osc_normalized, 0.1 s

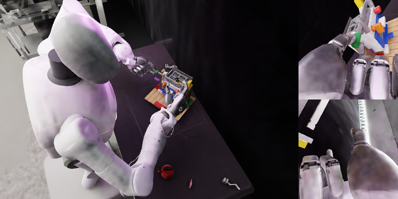R 498 -23 256, 36 93 8, -93 36 -10, 68, tips -61 -55 199, -58 -135 199, -27 -77 96, -7 -80 91, 11 -88 81. L 456 147 213, 63 -77 -4, -8 -2 -100, 13, tips -45 84 190, -45 106 191, -27 77 97, -6 80 92, 12 87 83. Camera 120 -559 1063, 22 52 -83, 92 -40 -1

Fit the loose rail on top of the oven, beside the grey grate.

[0.019, -0.034, -0.021, 0.136, 0.120, -0.032, -0.49, 0.000, 0.000, 0.000, 0.000, 0.000, 0.000, 0.000, 0.000, 0.000, 0.000, 0.000, 0.000, 0.000, 0.000, 0.000, 0.012, -0.025, 0.000, 0.000, 0.000, 0.000, 1.00, 0.000, 0.000, 0.000, 0.000, 0.000, 0.000, 0.000, 0.000, 0.000, 0.000, 0.000, 0.000, 0.000, 0.000, 0.000]
